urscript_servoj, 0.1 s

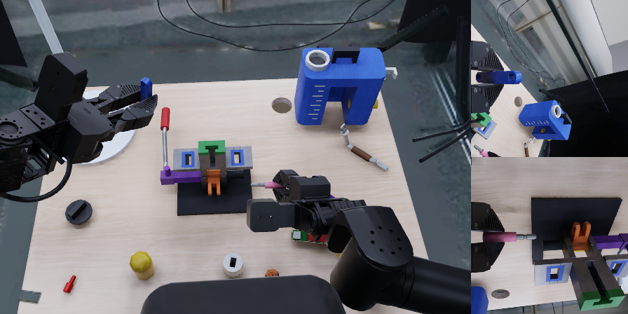R joints -32 -49 63 -134 28 68 42, 477 -117 68, 62 21 -76, 78 -4 63, 14. L joints -77 74 -59 -132 90 45 15, 502 118 325, 71 -51 -49, -66 -72 -22, 16. Camera 19 0 906, 54 -3 -84, -5 -100 0
servoj([-0.5562, -0.8522, 1.0949, -2.3427, 0.4933, 1.1802, 0.7253]) # right
rq_move(223) # right
servoj([-1.3355, 1.2913, -1.0318, -2.2995, 1.5705, 0.7827, 0.2611]) # left
rq_move(216) # left

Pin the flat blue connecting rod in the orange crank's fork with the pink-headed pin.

servoj([-0.5641, -0.7458, 1.2084, -2.2672, 0.5867, 1.1664, 0.6299]) # right
rq_move(255) # right
servoj([-1.1978, 1.3099, -1.1338, -2.3331, 1.2723, 0.6174, 0.1109]) # left
rq_move(255) # left
